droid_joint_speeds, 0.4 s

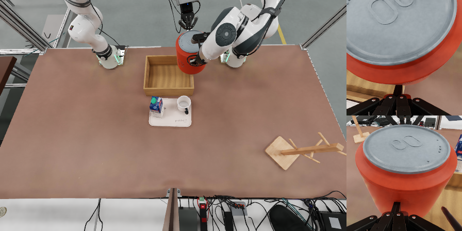R joints 68 17 40 -106 -62 104 120, 33 121 293, 72 18 -67, 23 -97 -1, 0. L joints -53 -6 10 -124 -21 101 134, 261 157 285, -43 -8 -90, -19 98 0, 0. Camera 815 23 937, -33 -1 -94, 0 100 -2

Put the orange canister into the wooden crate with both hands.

[-0.02, -0.24, 0.01, -0.27, 0.11, 0.01, 0.10, 1.00, -0.06, 0.29, -0.07, 0.35, -0.03, -0.04, -0.04, 1.00]
